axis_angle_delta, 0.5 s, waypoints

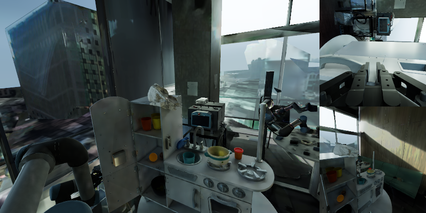R 392 527 -98, 97 -14 -21, 20 -3 98, 15. Camera -84 -367 585, 77 60 -24, 60 -80 -7

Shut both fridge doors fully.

position: -1.1 -3.4 0.5; rotation: 0.58 -0.11 0.81 0.5; gripper: 1.5
